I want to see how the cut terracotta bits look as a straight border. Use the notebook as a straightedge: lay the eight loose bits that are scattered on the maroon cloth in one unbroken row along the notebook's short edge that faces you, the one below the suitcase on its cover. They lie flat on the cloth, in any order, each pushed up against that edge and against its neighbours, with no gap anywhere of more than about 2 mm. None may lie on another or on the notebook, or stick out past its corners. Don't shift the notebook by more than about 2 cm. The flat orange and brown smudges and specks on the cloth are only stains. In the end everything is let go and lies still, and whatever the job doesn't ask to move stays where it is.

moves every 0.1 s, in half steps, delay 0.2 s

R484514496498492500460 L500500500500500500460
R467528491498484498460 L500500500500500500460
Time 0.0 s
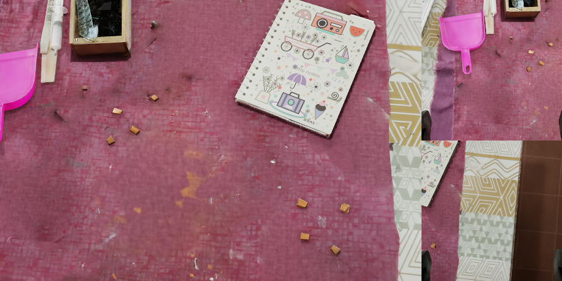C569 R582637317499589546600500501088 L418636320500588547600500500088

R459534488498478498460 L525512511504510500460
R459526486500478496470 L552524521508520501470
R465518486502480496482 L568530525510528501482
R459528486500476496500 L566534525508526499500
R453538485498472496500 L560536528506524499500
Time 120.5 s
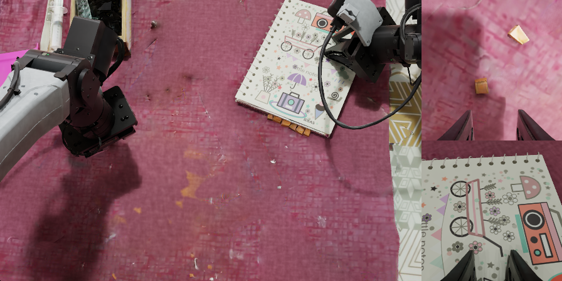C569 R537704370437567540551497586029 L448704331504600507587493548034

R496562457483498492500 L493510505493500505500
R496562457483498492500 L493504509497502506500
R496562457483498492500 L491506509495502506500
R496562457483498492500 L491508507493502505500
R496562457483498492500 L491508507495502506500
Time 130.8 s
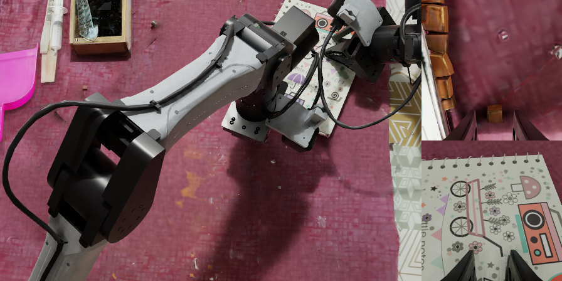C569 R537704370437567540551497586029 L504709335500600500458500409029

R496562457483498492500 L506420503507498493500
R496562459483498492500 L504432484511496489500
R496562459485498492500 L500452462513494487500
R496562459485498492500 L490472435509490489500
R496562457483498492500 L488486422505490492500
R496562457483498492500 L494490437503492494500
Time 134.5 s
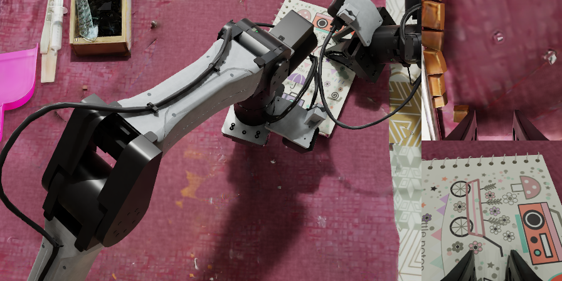C569 R537704370437567540551497586029 L504709335500600500465500406029

R496562457483498492500 L505502509
R496562457483498492500 L505500509
R496562457483498492500 L505500507500494500500
R496562457483498492500 L502502504500488500500
R496562457483498492500 L504502502500488502500
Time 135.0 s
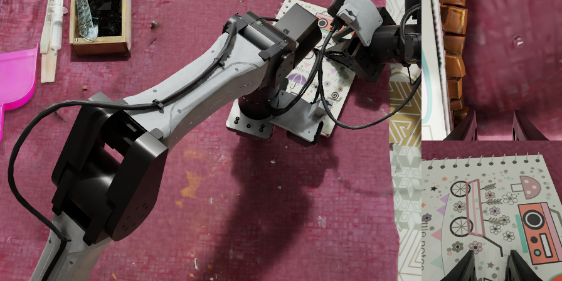C569 R537704370437567540551497586029 L506709336500600500466500406029

R496562457483498492500 L506502505498492502500
R496562457483498492500 L504502504
R496562457483498492500 L504502502
R496562457483498492500
R496562457483498492500
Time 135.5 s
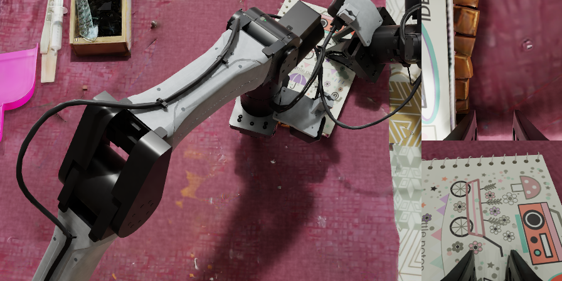C569 R537704370437567540551497586029 L506709337499600499469498405029

R496562457483498492500
R496562457483498492500
R496562459485498492500
R496562459485498492500
R496562457483498492500
R496562457483498492500 L493486493504500496506
R496562457483498492500 L485470486509500493506
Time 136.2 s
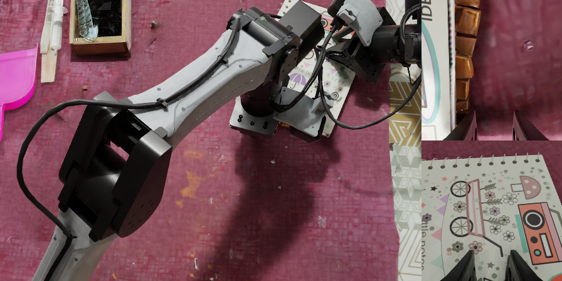C569 R537704370437567540551497586029 L506709336499600498470498405030

R496562457483498492500 L471450471506500497500
R496562457483498492500 L458430460502500500500
R496562457483498492500 L462434476502484498500
R496562457483498492500 L470448497507468495500
R496562457483498492500 L468470503504454496500
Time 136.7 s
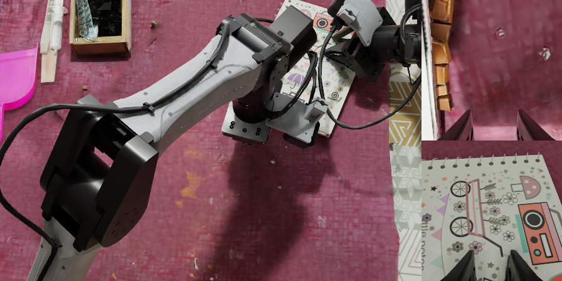C569 R537704370437567540551497586029 L503703333501600499471499404034

R496562457483498492500 L462482498500448498500
R496562457483498492500 L464480498500446498500
R496562457483498492500 L468474501502446496500
R496562457483498492500 L468472501502446496500
R496562459483498492500 L468472499502446496500
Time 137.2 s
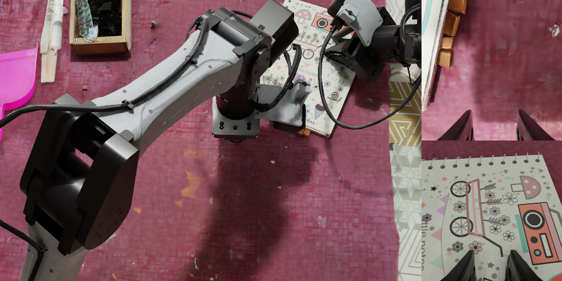C569 R537704370437567540551497586029 L497703334500600498501498400034

R496562457483498492500 L468474499503446494500
R498562460485498492500 L468474499503444494500
R496562459485498492500 L468474499503444494500
R496562457483498492500 L468476499502444496500
R496562457483498492500 L468476497502446496500
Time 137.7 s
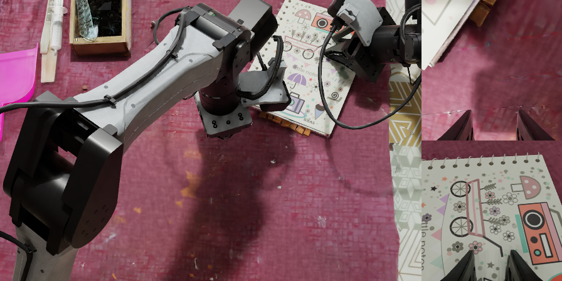C569 R537704370437567540551497586029 L491703335501600498538498407034

R496562457483498492500 L468476497502446496500
R496562457483498492500 L468476497503446494500
R496562457483498492500 L468476499503444494500
R496562457483498492500 L468476499503444494500
R496562457483498492500 L468476497502444496500
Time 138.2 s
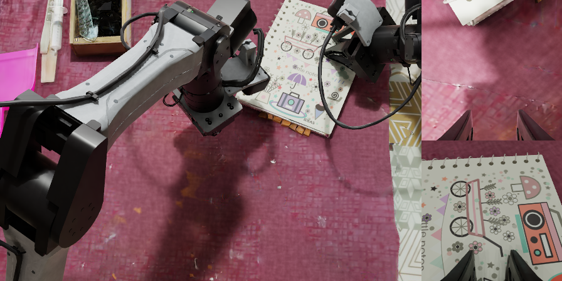C569 R537704370437567540551497586029 L486703336502600498564497423034

R496562457483498492500 L468478497502446496500
R496562457483498492500 L468478497502446496500
R496562457483498492500 L466478499502446496500
R496562457483498492500 L466478499502444496500
R496562457483498492500 L466478497505444494500
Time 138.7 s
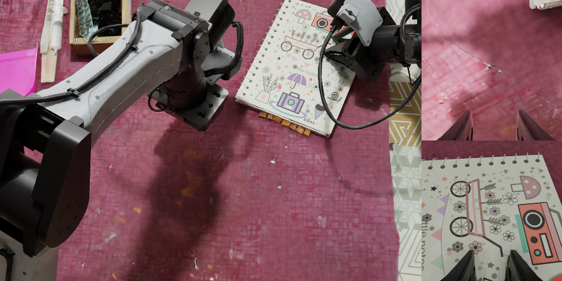C569 R537704370437567540551497586029 L480703338504600498588496452034

R496562459483498492500 L468478497505444494500
R496562457483498492500 L466476495502446496500
R496562459485498492500 L468478497502446496500
R496562459485498492500 L466480495504446496500
R498562458483498492500 L466480495504444496500
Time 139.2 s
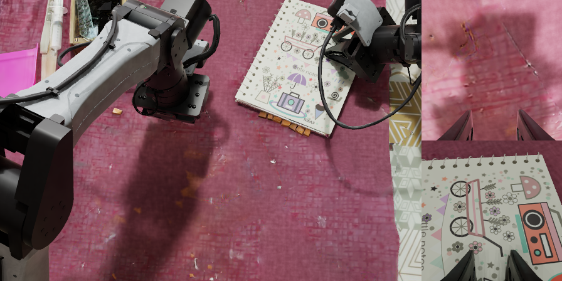C569 R537704370437567540551497586029 L474703339506600499599494485034

R496562457483498492500 L466480495504444498500
R496562457483498492500 L466480499504444498500
R496562457483498492500 L466482497504446498500
R496562457483498492500 L464482496504446498500
R496562457483498492500 L464480496504446498500
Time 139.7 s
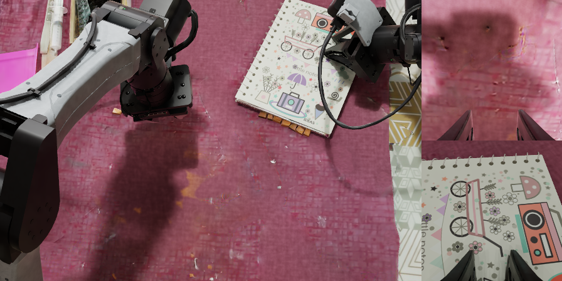C569 R537704370437567540551497586029 L469703341507600501598493519034

R496562457483498492500 L464480496504444498500
R496562457483498492500 L462482496504444498500
R496562457483498492500 L462482496504444498500
R496562457483498492500 L464482496504444498500
R496562457483498492500 L464482496504446498500
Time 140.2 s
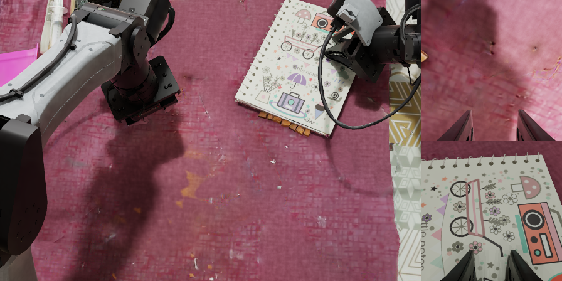C569 R537704370437567540551497586029 L463702342507600504586492551034

R496562457483498492500 L464482494506446499500
R496562457483498492500 L464484494506446501500
R496562457483498492500 L462484494504444500500
R496562459485498492500 L462484496504444500500
R496562459485498492500 L458484496506444503500
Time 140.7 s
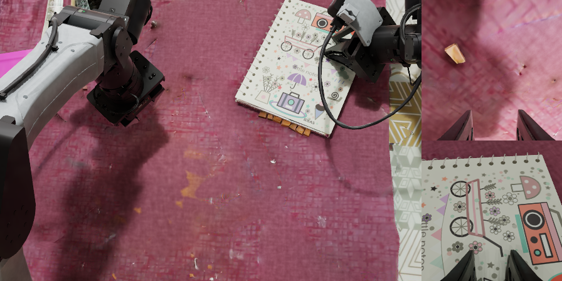C569 R537704370437567540551497586029 L459702343508600506564491577034

R496562457483498492500 L460484496506444503500
R496562457483498492500 L458484496506444505500
R496562457483498492500 L456484496506444505500
R496562457483498492500 L460498498499460508500
R496562457483498492500 L468510499495476510500
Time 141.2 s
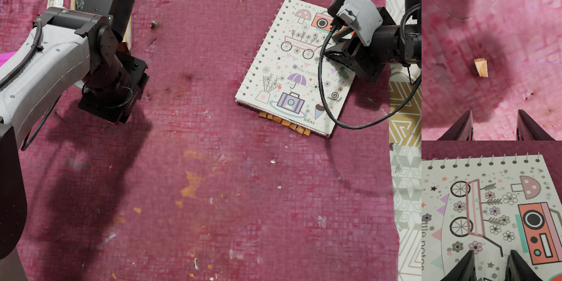C569 R537704370437567540551497586029 L454702344507599508537490592034

R496562457483498492500 L476518502491488511500
R496562457483498492500 L480520504491494511500
R496562457483498492500 L480518504493496509500
R496562457483498492500 L479510506497498510500
R496562457483498492500 L479508506497500510500
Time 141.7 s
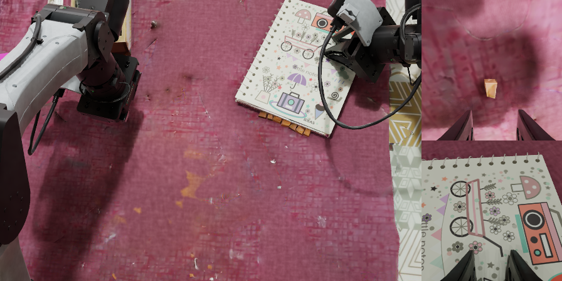C569 R537704370437567540551497586029 L452706345505600502528496596034

R496562457483498492500 L480510504495500510500
R496562457483498492500 L480506502497500510500
R496562457483498492500 L480506502499500508500
R496562457483498492500 L481504504499502508500
R496562457483498492500 L482502502499502508500
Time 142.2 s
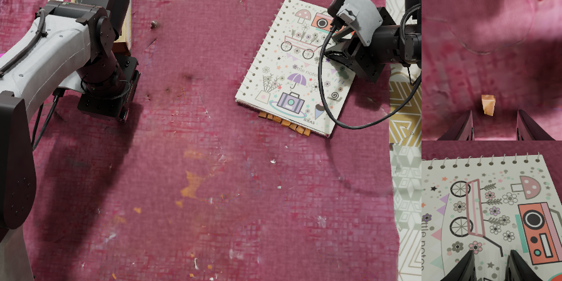C569 R537704370437567540551497586029 L451708346504600499526500596034

R496562459485498492500 L484500500499502508500
R496562459485498492500 L484500498499502508500
R496562457483498492500 L484500498499502508500
R496562457483498492500 L484500498499502508500
R496562457483498492500 L484500498501502508500
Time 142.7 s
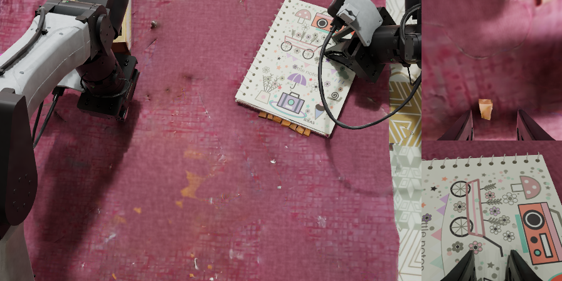C569 R537704370437567540551497586029 L450709346504600499526500597034

R496562457483498492500 L484500498501502508500
R496562457483498492500 L484500496499502508500
R496562457483498492500 L484500496499502508500
R496562457483498492500 L484500498501502508500
R496562457483498492500 L484500498501502508500
R496562457483498492500 L484500496501502508500
R496562457483498492500 L484500496499502508500
R496562457483498492500 L484500494499502508500
R496562457483498492500 L484500496501502508500
R496562457483498492500 L484500496501502508500
R496562457483498492500 L484500496499502508500
R496562457483498492500 L484500494499502508500
R496562457483498492500 L484500496501502508500
R496562457483498492500 L484500498501502508500
R496562459485498492500 L484500496499502508500
R496562459485498492500 L484500494499502508500
R496562457483498492500 L484500498501502508500
R496562457483498492500 L484500498501502508500
R496562457483498492500 L484500496501502508500
R496562457483498492500 L486470499505502509500
R496562457483498492500 L486438503509502507500
R496562457483498492500 L499446492516506506500
R496562457483498492500 L510458485524508502500
R496562457483498492500 L509474475522508504500
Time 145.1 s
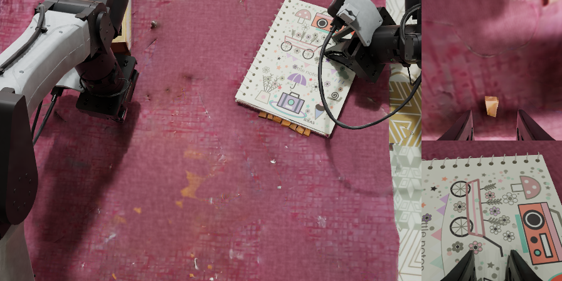C569 R537704370437567540551497586029 L450705346504600501526498597034

R498562458483498492500 L497496472505506507500
R496562457483498492500 L488510483497504510500
R496562459485498492500 L483512492493502509500
R496562459485498492500 L480518494493502509500
R496562457483498492500 L480518500493502509500
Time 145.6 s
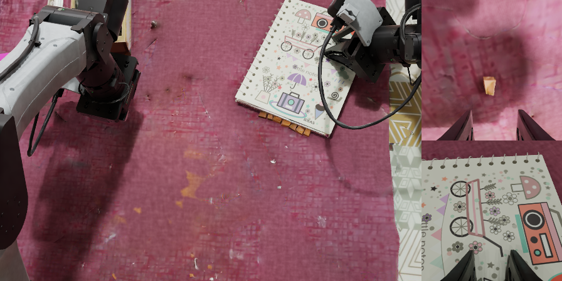C569 R537704370437567540551497586029 L452705345505600504528495596034

R496562457483498492500 L478512504495502510500
R496562457483498492500 L479506506497502510500
R496562457483498492500 L481506504497502508500
R496562457483498492500 L482506502497504508500
R496562457483498492500 L482504502499504508500
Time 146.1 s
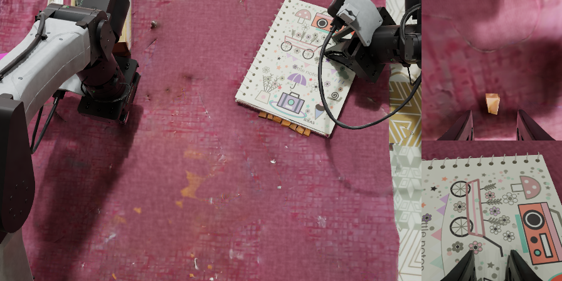C569 R537704370437567540551497586029 L451709345504600500527499596034

R496562457483498492500 L484502498499504508500
R496562457483498492500 L484502496499504508500
R496562457483498492500 L484502496499504508500
R496562457483498492500 L484502496499504508500
R496562457483498492500 L484502496499504508500
R496562457483498492500 L484502496499504508500
R496562457483498492500 L484502496499504508500
R496562457483498492500 L488502497499502506500
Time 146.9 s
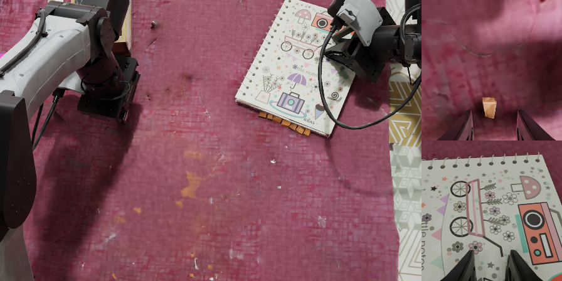C569 R537704370437567540551497586029 L450709346503600499527500596034

R496562457483498492500 L492502497
R496562459485498492500 L494502497
R496562459485498492500 L494502497
R496562457483498492500 L494502497
R496562457483498492500 L494502497
R496562457483498492500 L494502497
R496562457483498492500 L494502497
R496562457483498492500 L494502497
R496562457483498492500 L498502498
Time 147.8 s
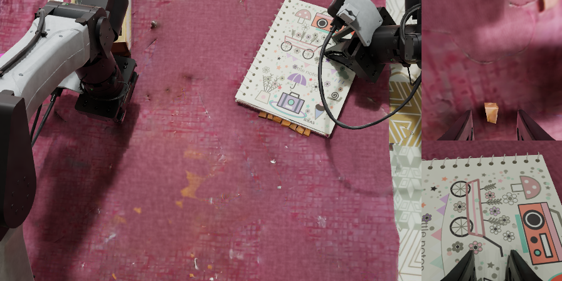C569 R537704370437567540551497586029 L449709346501600499528500596034

R498562458483498492500
R496562457483498492500 L502502496
R496562457483498492500 L502502496
R496562459485498492500 L502502496
R496562457483498492500 L502502496
R496562457483498492500 L502502496
R496562457483498492500 L502502496
R496562457483498492500 L500502496498500500466
R496562457483498492500 L500502496498500500466
R496562457483498492500 L502502496498500500489
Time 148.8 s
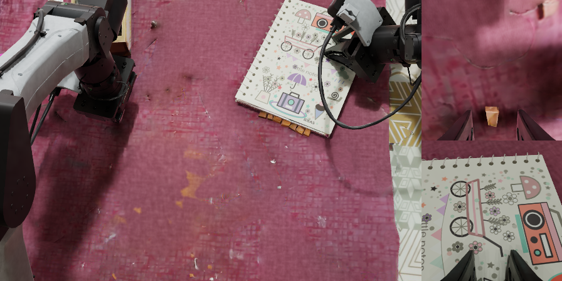C569 R537704370437567540551497586029 L448709346500600499528501596009

R496562457483498492500 L502502496498500500494
R496562457483498492500 L502502496500500500494
R496562457483498492500 L502502496500500500494
R496562457483498492500 L502502496
R496562457483498492500 L502502496
R496562457483498492500 L502462498502500498494
R496562457485498492500 L504422502508500497494
R496562457483498492500 L513424507510510497494
R496562457483498492500 L524430524519518494494
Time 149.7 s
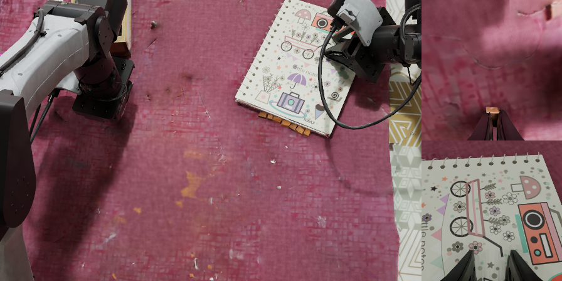C569 R537704370437567540551497586029 L448707343499600494528506596007

R496562457483498492500 L532446519519526494494
R496562457483498492500 L535460510513530495494
R496562457483498492500 L539462508513538495494
R496562457483498492500 L539462508513546495494
R496562457483498492500 L540462506513552495494
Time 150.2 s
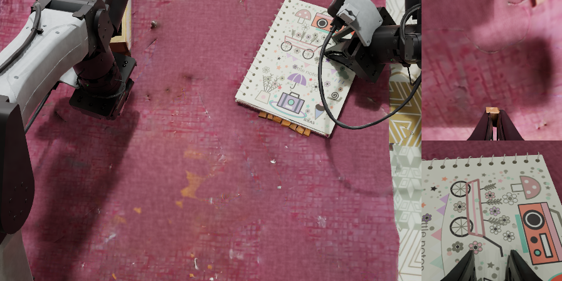C569 R537704370437567540551497586029 L451704344499600497543503590007

R496562457483498492500 L540464506513554495494
R496562457483498492500 L540478502506556497494
R496562457483498492500 L538492498502558498494
R496562457483498492500 L538492500502558498494
R496562457483498492500 L540492502502558498494
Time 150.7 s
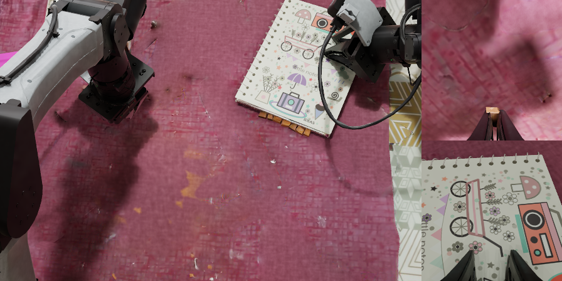C569 R537704370437567540551497586029 L455704342499600497567503575007

R496562459483498492500 L538490502502556496494
R496562457485498492500 L538488504504556496494
R496562459485498492500 L538488504504556496494
R496562457483498492500 L540488504504558496494
R496562457483498492500 L542488502504558496494
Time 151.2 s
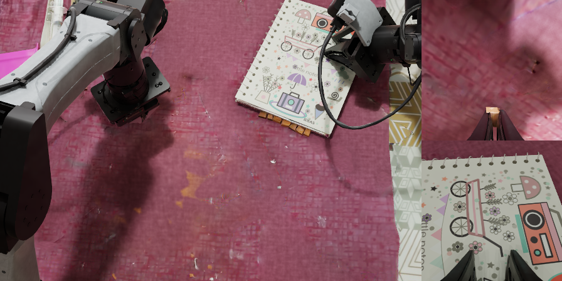C569 R537704370437567540551497586029 L460705340497600496589504545007

R496562457483498492500 L542486502505558494494
R496562457483498492500 L542486502505558494494
R496562457483498492500 L540488504504558496494
R496562457483498492500 L542488504504558496494
R496562457483498492500 L542488504504556496494
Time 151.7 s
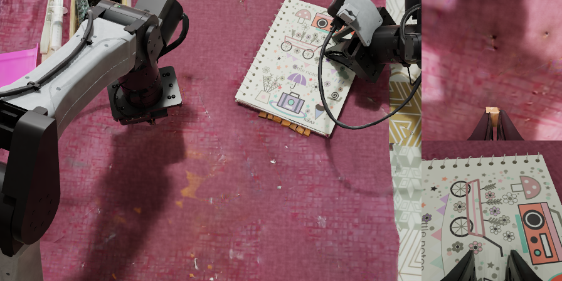C569 R537704370437567540551497586029 L465705339497600497599504516007

R496562457483498492500 L542488502503556494494
R496562457483498492500 L542486502503556494494
R496562457483498492500 L542486500505558494494
R496562457483498492500 L544486500505558494494
R496562457483498492500 L542486500505558494494
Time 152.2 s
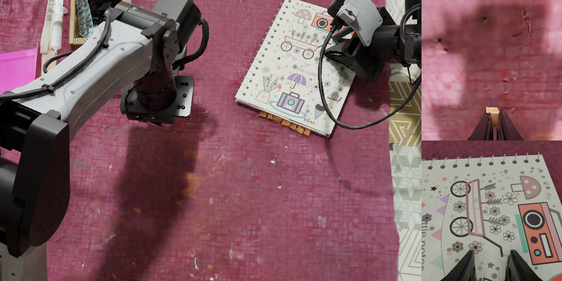C569 R537704370437567540551497586029 L470705338496600498598504483007

R496562457483498492500 L542486500503558494494
R496562457483498492500 L542488500503558494494
R498562460483498492500 L544488502505558494494
R496562459483498492500 L544488500505558494494
R496560459485498492500 L544488500505558494494
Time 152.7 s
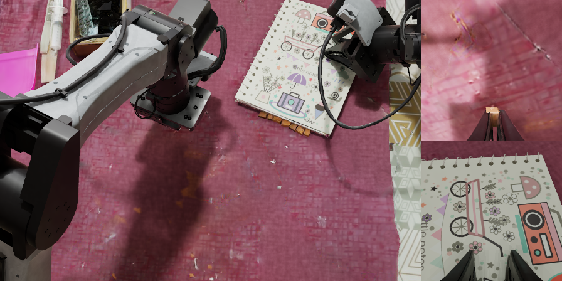C569 R537704370437567540551497586029 L475705336496600499585503448007

R496560459485498492500 L544488500505556494494
R496562457483498492500 L544488500503556494494
R498562458483498492500 L546486501503558494494
R496562457483498492500 L546486501503558494494
R496562457483498492500 L546486499505558492494
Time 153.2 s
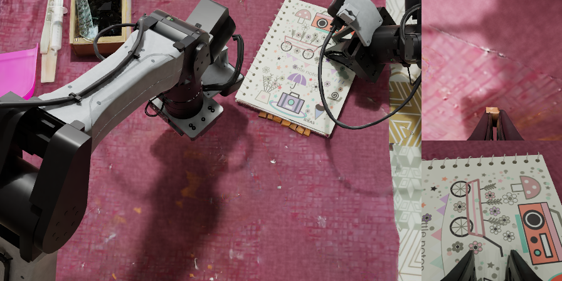C569 R537704370437567540551497586029 L479705335496600500566502425007

R496562457483498492500 L544488498503558492494
R498562458483498492500 L545488496503558494494
R496562457483498492500 L547488497503558494494
R496562459485498492500 L547488497503558492494
R496562459485498492500 L547486497503558492494
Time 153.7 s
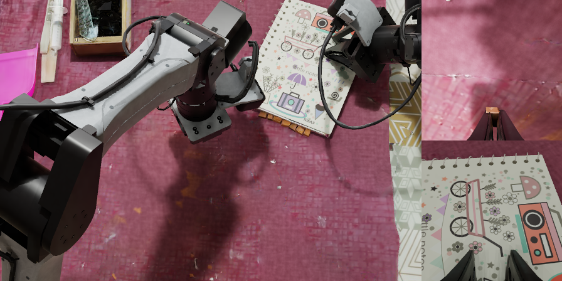C569 R537704370437567540551497586029 L484705334496600501533502406007

R496562457483498492500 L545486496503556492494
R496562457483498492500 L547486497503558492494
R496562457483498492500 L549488495501558492494
R496562457483498492500 L549488495501558492494
R496562457483498492500 L549488495501558492494
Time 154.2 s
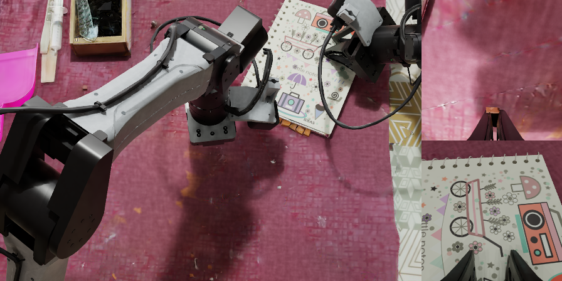C569 R537704370437567540551497586029 L488705333497600502504502400007

R496562457483498492500 L549488493501558490494
R496562457483498492500 L551486493501558490494
R496562457483498492500 L549486493501558490494
R496562457483498492500 L551486493501558490494
R496562457483498492500 L549488489501558492494
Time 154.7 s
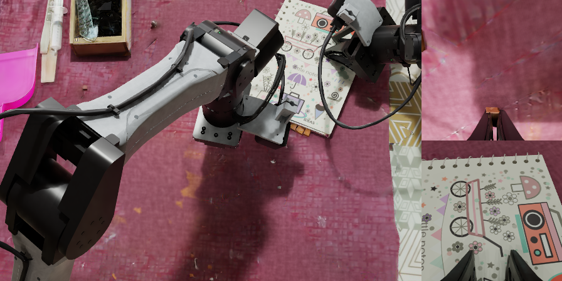C569 R537704370437567540551497586029 L493705333498600503470502405007

R498562458483498492500 L542496502499542492494
R496562457483498492500 L533502511497524494494
R496562459485498492500 L526506517495512493494
R496562459485498492500 L522504516495506493494
R496562457483498492500 L521500516497502492494
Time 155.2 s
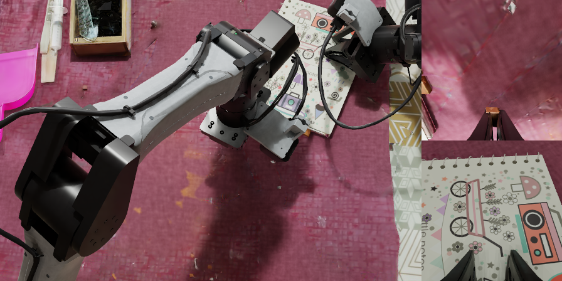C569 R537704370437567540551497586029 L497707333497600502449500414007

R496562457483498492500 L518496518497500492494
R496562457483498492500 L519494514497500492494
R496562457483498492500 L521496514499500492494
R496562457483498492500 L521500514497500492494
R496562457483498492500 L517500510497500492494
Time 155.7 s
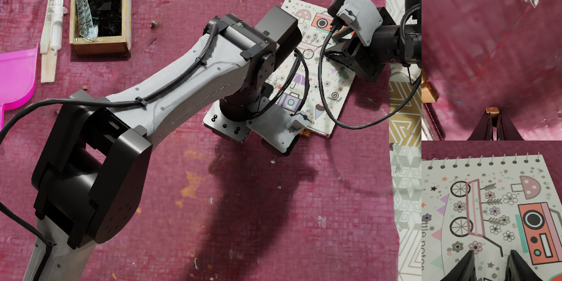C569 R537704370437567540551497586029 L498709336496600501449499414007

R496562457483498492500 L516500506497500492494
R496562457483498492500 L514500501497500492494
R496562457483498492500 L514500501497500492494
R496562457483498492500 L514500501497500492494
R496562457483498492500 L514500499497500492494
R496562457483498492500 L514500499497500492494
R496562457483498492500 L512500499497500492494
R496562459483498492500 L512500499497500492494
R496562457483498492500 L512500499497500492494
R496562459485498492500 L512500499497498492494
R496562459485498492500 L512500499497498492494
R496562457483498492500 L512500499497498492494
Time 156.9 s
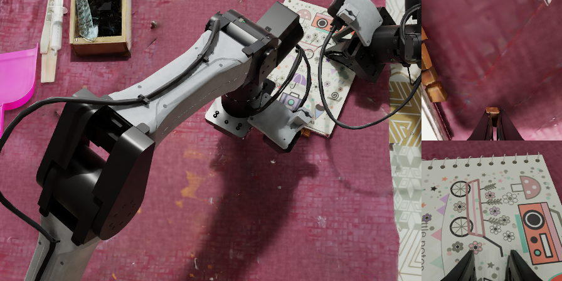C569 R537704370437567540551497586029 L498709337496600500448498415007

R496562457483498492500 L512500499497498492494
R496562457483498492500 L512500499497498492494
R496562457483498492500 L512500497497498494494
R496562457483498492500 L512500499497500494494
R496562457483498492500 L512500499497500494494
R496562457483498492500 L514458501501500490494
R496562457483498492500 L518416504505500486494
R496562457483498492500 L525432490510500483494
R496562457483498492500 L532456481514502479494
R496562457483498492500 L527472469510502483494
